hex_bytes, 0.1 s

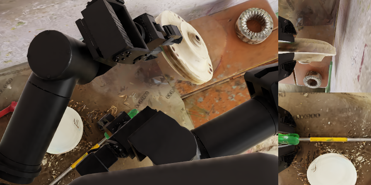R -68 868 79, -28 96 7, -63 -24 73, 25. L 57 727 263, 42 88 21, 79 -47 39, 23. Camera 891, 0 98 21, 100 0 0

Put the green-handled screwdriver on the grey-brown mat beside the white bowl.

800800800800800800E4C800800800800800800E2B
